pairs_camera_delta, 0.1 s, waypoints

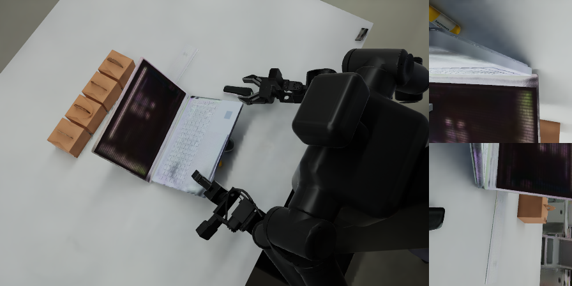R 105 -200 1401, -91 -11 40, 23 -93 29, 69. L -41 115 1214, -56 -43 71, -55 -45 -71, 63. Camera 1325, 0 -30 -95

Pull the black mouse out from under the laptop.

R: position x=+0 y=+57 z=-18 rotation rx=-0.4 ry=+0.4 rz=+0.0 grip=+10 | L: position x=+0 y=+0 z=+0 rotation rx=-0.1 ry=+0.0 rz=+0.0 grip=-1
